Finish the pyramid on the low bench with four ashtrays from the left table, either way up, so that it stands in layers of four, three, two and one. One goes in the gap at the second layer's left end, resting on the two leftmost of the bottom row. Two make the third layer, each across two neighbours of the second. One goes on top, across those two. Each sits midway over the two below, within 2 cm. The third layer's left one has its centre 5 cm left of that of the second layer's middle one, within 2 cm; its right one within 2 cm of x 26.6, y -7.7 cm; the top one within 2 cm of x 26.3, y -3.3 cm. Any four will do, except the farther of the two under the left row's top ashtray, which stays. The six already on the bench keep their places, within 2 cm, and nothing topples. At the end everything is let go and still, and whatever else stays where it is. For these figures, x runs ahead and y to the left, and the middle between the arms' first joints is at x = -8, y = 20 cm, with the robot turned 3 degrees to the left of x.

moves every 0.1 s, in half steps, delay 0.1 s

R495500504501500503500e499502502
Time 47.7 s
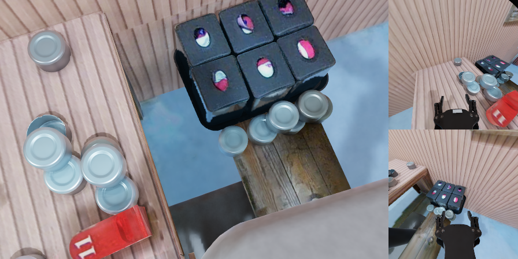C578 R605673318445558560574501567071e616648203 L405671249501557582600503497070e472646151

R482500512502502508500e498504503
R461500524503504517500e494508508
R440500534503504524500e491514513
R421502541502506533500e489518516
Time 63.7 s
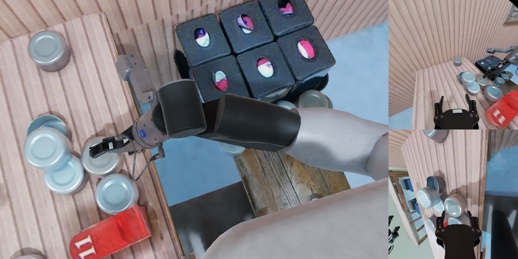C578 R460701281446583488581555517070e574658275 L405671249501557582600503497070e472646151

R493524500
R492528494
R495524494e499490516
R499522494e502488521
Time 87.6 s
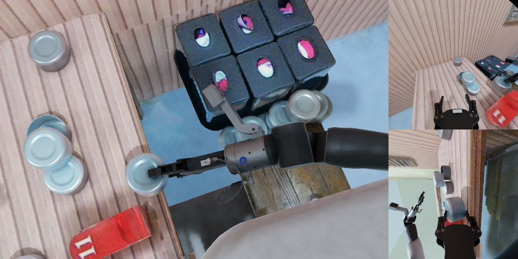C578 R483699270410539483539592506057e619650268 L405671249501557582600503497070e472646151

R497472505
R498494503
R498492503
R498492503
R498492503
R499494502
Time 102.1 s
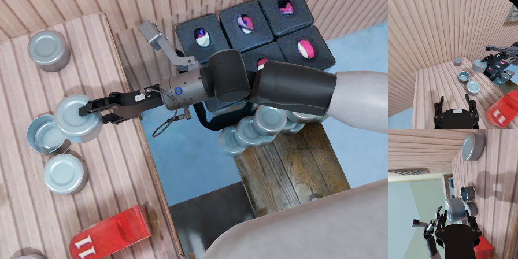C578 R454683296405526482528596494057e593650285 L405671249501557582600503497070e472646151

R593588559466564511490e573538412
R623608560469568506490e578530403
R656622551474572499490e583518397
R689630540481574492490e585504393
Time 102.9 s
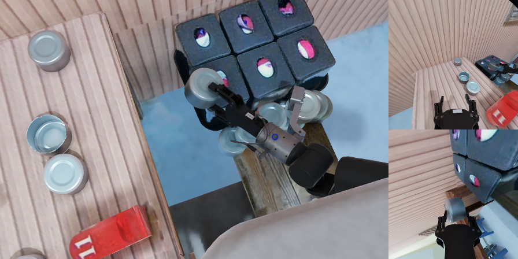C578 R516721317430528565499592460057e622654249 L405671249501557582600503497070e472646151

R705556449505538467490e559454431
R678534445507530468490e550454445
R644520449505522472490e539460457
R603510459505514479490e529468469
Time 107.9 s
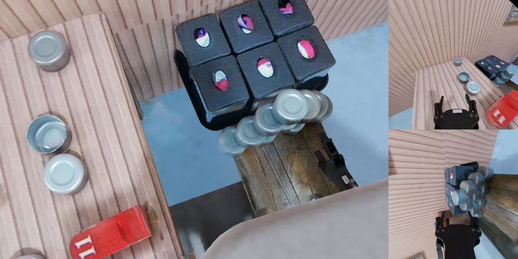C578 R571727292465537586514593465070e636636215 L405671249501557582600503497070e472646151

hold
hold
hold
hold
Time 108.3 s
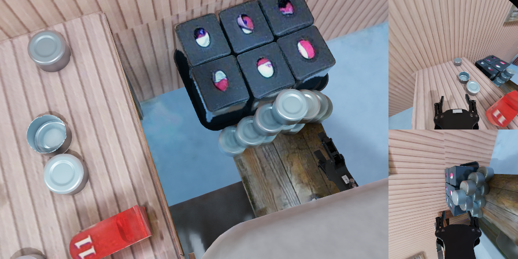C578 R571726292464537586514593465070e636636215 L405671249501557582600503497070e472646151

hold
hold
hold
hold
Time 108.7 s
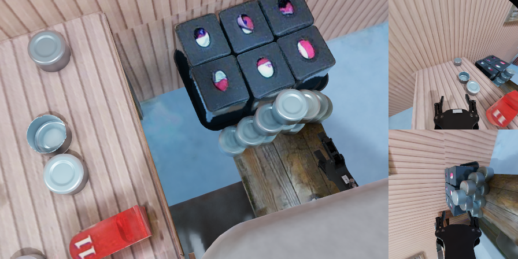C578 R571726292464537586514593465070e636636215 L405671249501557582600503497070e472646151

done
